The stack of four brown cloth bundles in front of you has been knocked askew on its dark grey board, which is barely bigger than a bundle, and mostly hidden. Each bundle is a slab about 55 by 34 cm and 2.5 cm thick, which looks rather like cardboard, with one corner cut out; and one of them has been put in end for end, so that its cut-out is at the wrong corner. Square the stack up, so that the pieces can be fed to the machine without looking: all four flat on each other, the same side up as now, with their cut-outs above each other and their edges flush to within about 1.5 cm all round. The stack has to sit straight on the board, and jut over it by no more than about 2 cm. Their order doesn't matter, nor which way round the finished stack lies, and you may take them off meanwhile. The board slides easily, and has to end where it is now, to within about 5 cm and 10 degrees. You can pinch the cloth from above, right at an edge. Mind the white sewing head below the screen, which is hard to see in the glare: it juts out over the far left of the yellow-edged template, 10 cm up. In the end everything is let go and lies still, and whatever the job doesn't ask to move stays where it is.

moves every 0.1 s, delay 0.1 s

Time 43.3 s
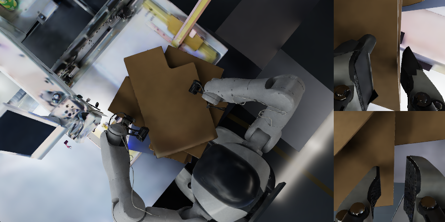C587 R556869287516599503547490588015e596747276 L445869254515594531455534417016e457775166

R501501500499499499492 L497501498499499500489
R501501499500499499492 L496501498499499501489
R501501499500500500492 L496501499500499501489
R501487499 L497487499
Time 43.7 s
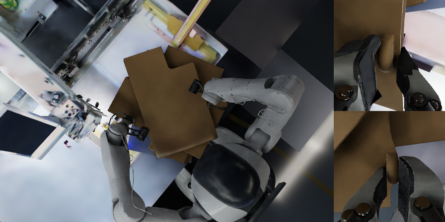C587 R556869287517599503547489588009e597747275 L445869254516594531456534417012e457774166

R501474499 L497474499
R500462500 L496459502
R500456501 L496451504
R499471503e518497490 L495465505
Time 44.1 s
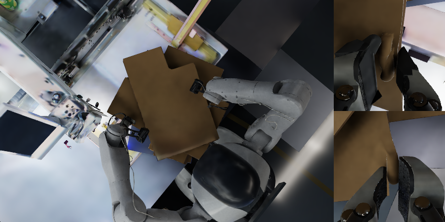C587 R556856286517599501547491588009e602744271 L446858252516594528456533416012e458771165

R498489503e508501500 L495483505e499499496
L496495503e497503498
R501499501 L497496504
R502499501 L498495504
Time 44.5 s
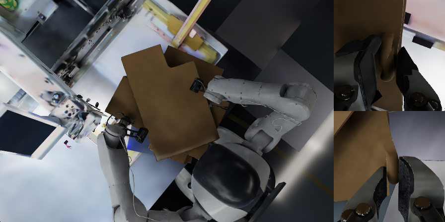C587 R555854286516599502547490588009e605744269 L445855252515594529456533417012e459769163

R502499501 L498494504
L498495503
L498495503
L498496503
L498496503
L498496503
L498496503
L498496503
R500499515500495499492 L503496500501496501490
R498498530500490499492 L507496498501491501490
R498499534500490499492 L509496496501490500490
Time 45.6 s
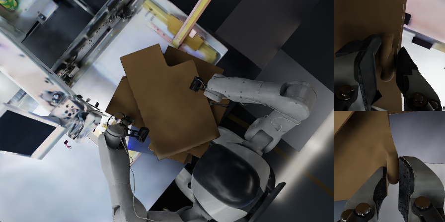C587 R555853291516599504541490590010e605744270 L446855252514594530460533415011e458769162

R497500534500490499491 L512496495501490500490
R496500535500490499491 L514496494501489501490
R497500531499491499491 L513496495501490501490
R496500531499490499491 L516497494501490500490e506488491
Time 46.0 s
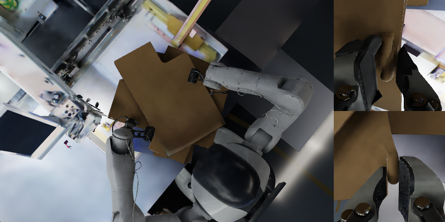C587 R553853305515599506526490596010e603747275 L451854249509594532474533409011e458767156

R494500535500489500491 L519497492501488500490e509484491
R494500526500491500491e498510514 L514497492500492502490
R493500526500490500491 L518498489500491501490
R489499531500486500491 L524499485500486500490
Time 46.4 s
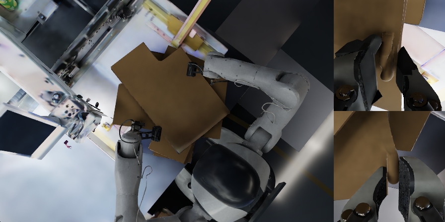C587 R550853318514599508509490599010e601751281 L460854245503594534491534406011e461762152

R489499530501486500491 L529497483500486501490e516478491
R488499525501487500491 L529497482500487502490e519475493
R491499516500491500491 L519499486499492502490
R491498513500491500491 L520500485500493501490
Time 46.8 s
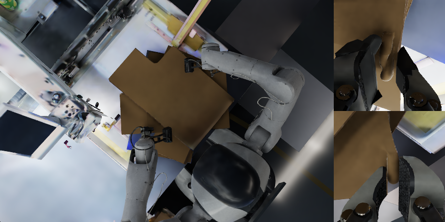C587 R546853326513599511492490599010e598753285 L470854240497594534508534406011e465756149

R490498514501489500491 L526500483500489501490
R491498512501490500491 L524499484499491501490
R490498509501491500491 L524499484499492501490
R489497509501489500491 L528499482500490501490
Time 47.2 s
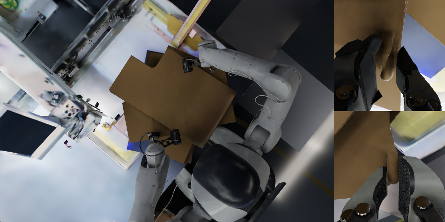C587 R543852330511599512477491597010e597755287 L479854233492594533522534408011e470751148

R489498507501490500491e499506506 L527500482500492501490e508493497
R490499505501491501491 L525501484500493501490e505496500
R490501505500491500491 L527503485499492500490
R493508504500494500491 L519511489499495501490
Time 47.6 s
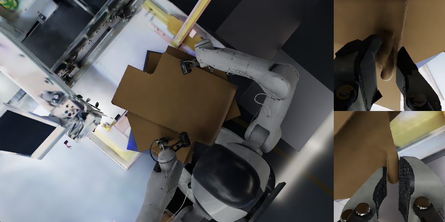C587 R539853332509599514464490593010e596757289 L490854227487594532535534413011e473748147

R495515503501497501491 L511518493500498501490
R498520501 L507523495
R499521501 L504525495e489512518
R499521501 L503525496e487514517
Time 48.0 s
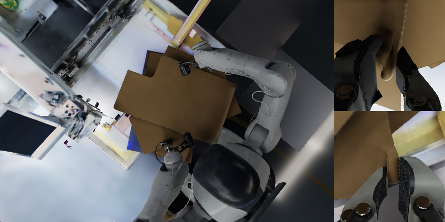C587 R537859333508599515460490591010e594760292 L493860225484593532538536415011e474748153

R499521501 L503525496
R499516501 L503519496
R500511501 L503514496
R500505501500500500524 L502508497498500499522
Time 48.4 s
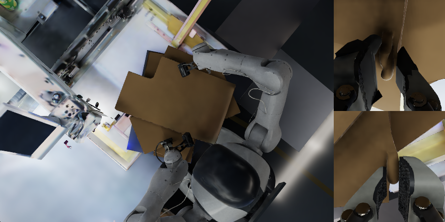C587 R537867332508599515460490591010e592763294 L493868225485593532538536415011e471752159

R500501502500500500524 L502505497498500499522
R500500501500500500518 L503503497499500499517
L504502497
L504502498
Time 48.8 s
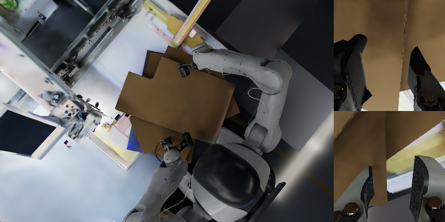C587 R537867333508598515459489591032e592763294 L493869225485594531538535414032e470752160

L504502498
L503502498
R499477499 L503477499
R499453500 L502452500
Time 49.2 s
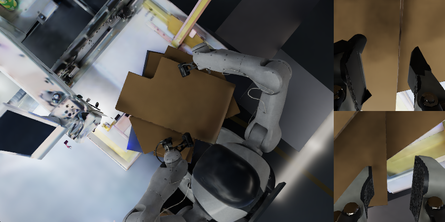C587 R538866332509599514459491591032e593763294 L494868224486595529538533414032e471752158

R496461505e512490492 L498462506503500501500e502493471
R496485504e507499499 L497486506503500502500e496502490
R498499500
hold
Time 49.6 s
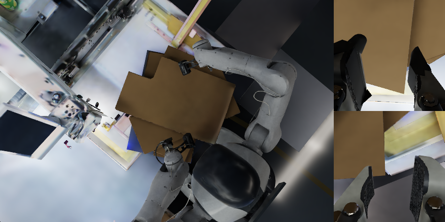C587 R537856333509599515459490591032e596760292 L494857224485594530538534414032e471749150

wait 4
R498499501500503501500 L502498497500493496500
R496498502500505502500 L503496495499486492500
R494499503500506503500 L502496495499483492500
R494500503500506503500 L501497496500482493500
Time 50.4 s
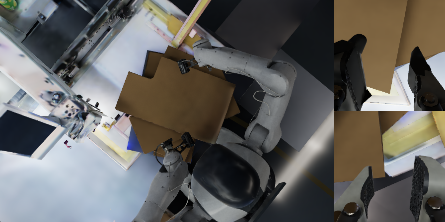C587 R536855333507599514464489593032e595760292 L495857223488595527552530420032e471750149

R494500502499506502500 L502499495499483492500
R494500502499506502500 L503499495498483492500e491508495
R494499503500506502500 L502500495498483493500e490509496
R494500503500506503500 L504500495499483492500
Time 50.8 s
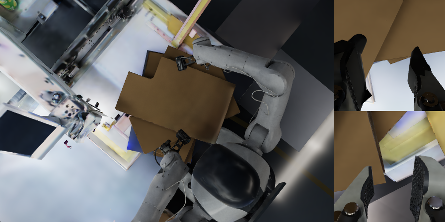C587 R534855334505599513474489596032e594761292 L496856220492597523574521436032e469752147

R494500503500506503500 L503500495498483493500
R494500502499506503500 L503500495497483493500
R494500503499506502500 L503499495498483493500
R494500503499506502500 L502499495498482494500
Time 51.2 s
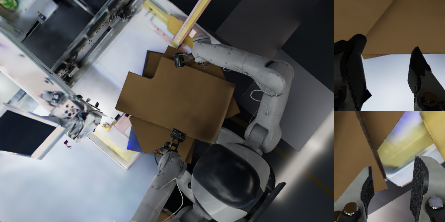C587 R532855336502599512483489598032e593761292 L497856218497598518590511457032e467754146

R494500503500506502500 L503500495497482494500
R494499503500506502500 L503500495497483494500e491510498
R494499502499506502500 L503500495497483494500e490511497
R494500503499506503500 L504500495496483493500
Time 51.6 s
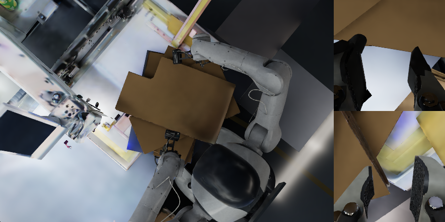C587 R529855337500599511492489599032e592762293 L498856216501599514598501482032e465756144

R495500503499506503500 L503499495496483494500
R494500502499506503500 L503499495496482495500
R494500503499506502500 L503500495496482495500
R494500503499506502500 L503500496496483495500
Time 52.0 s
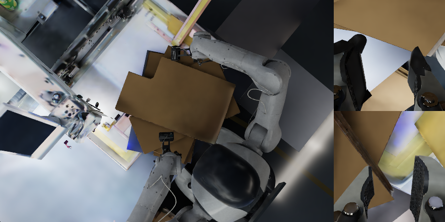C587 R527855338497599510502490600032e591763294 L500856213506599508599493509032e463758144

R494500503499506502500 L503500496496482496500
R494500502499506502500 L503499496496482496500e493509498
R494500503499506502500 L503499496496483496500e494508498
R494500503499506502500 L504500496496483495500
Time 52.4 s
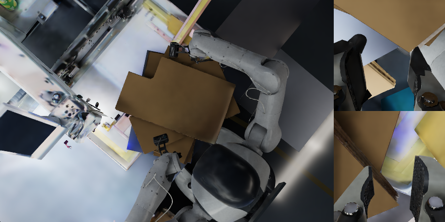C587 R525855339495599509512492599032e590764294 L501856210511599503593489536032e461761143

R494500503499506502500 L503500496495483496500
R494500502499506502500 L502500496495482497500
R494500502499506503500 L502500496495482497500e505493501
R494500502499505503500 L503500496494483497500e508489502
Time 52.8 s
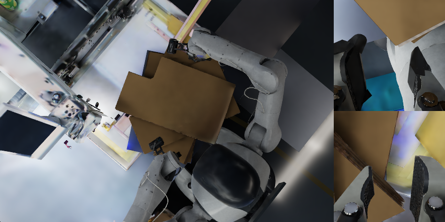C587 R522855340492599508522494597032e589765295 L503856208518598499577487563032e460763143

R494500503499506502500 L500500496493483499500
R494500503498506502500 L501500495494482498500
R494500503498506502500 L502500495494482498500e510487502
R494500503499506502500 L501500495493483498500e516479504
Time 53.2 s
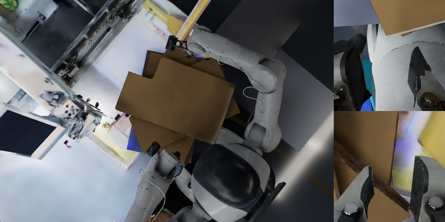C587 R520855341490599506529497596032e588766296 L504856206522597494560491580032e461760143

R495502502499504502500 L498502497495487500500
R496504501499503501500 L497505498497491501500
R497506501499503501500 L499506497497493500500e515484509
R497506501500503501500e501506504 L500507497497493500500e520480512
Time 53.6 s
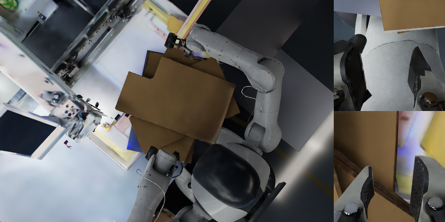C587 R519856342488599505536499593032e587767296 L505857205525597492545496589032e466755145

R497506501 L498506497496493501500
R498504499 L498503498498496501500
L498501500e505495502
Le505496502
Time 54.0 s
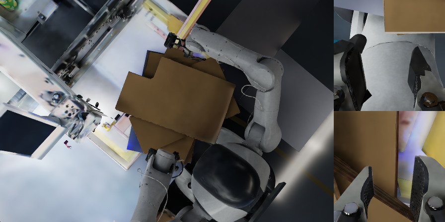C587 R518858342488599506538499593032e587769297 L505859204525596490538499592032e470750148

hold
hold
hold
R500512500 L499513500
R500524500 L499526500
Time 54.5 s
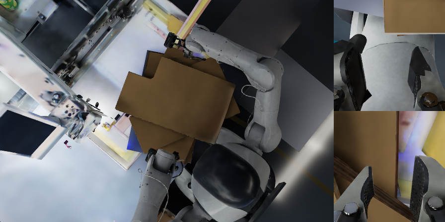C587 R518859343487599506538499593032e587769298 L504860204525596491538499592032e471750149

R503532498499500500500 L500533497e503502528
R504532499 L500533497e504502531
R505523499 L498523496
R503515499 L499514498
